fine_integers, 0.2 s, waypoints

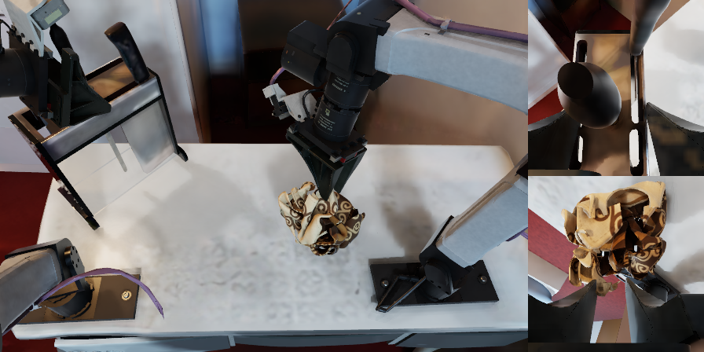R 117 -117 155, -22 19 -96, 59 -76 -28, 30. L 229 246 261, 62 -63 -47, -71 -71 2, 72. Camera -200 18 653, 56 -5 -82, -5 -100 3
11673,-11736,15474,-27218,-9415,2073,3047,22877,24594,26094,22148,-9064,13133,7215

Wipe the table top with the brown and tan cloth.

13688,-15673,15816,-27703,-8423,1320,0,22879,24594,26100,22144,-9067,13139,5820
